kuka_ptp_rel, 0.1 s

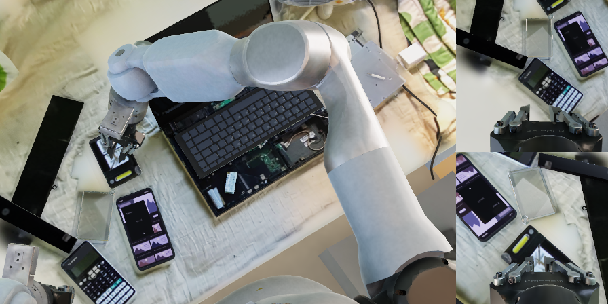R joints -147 -78 75 62 43 10 -42, 540 14 26, -6 37 -93, 81 56 17, 17. L joints -83 -55 144 -129 -121 21 -9, 334 224 139, 14 -11 -99, -64 -77 0, 31. Camera 101 11 1225, 25 -17 -95, -55 -83 0

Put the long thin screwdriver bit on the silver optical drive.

R: PTP_REL {A1 -0.92, A2 0.60, A3 2.07, A4 -0.10, A5 -2.07, A6 -0.76, A7 -0.75}
R: GRIP(15.4)
L: GRIP(31.6)
